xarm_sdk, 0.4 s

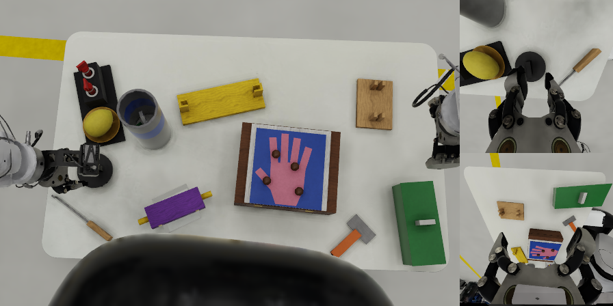R 415 -400 242, 2 -14 -99, -99 -10 0, 123. L 304 344 82, 8 -40 -91, -99 -10 -4, 35. Camera 170 -9 1092, 20 2 -98, 8 -100 0
right.set_servo_cartesian([415.0, -399.9, 242.2, -179.8, -8.4, -84.2])
right.set_gripper_position(850)
left.set_servo_cartesian([303.7, 343.8, 82.3, -177.5, -23.9, -85.5])
left.set_gripper_position(245)

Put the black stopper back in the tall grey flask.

right.set_servo_cartesian([415.3, -399.8, 242.2, -179.7, -8.3, -84.2])
left.set_servo_cartesian([315.7, 349.4, 82.0, -179.2, -28.0, -81.4])
left.set_gripper_position(248)
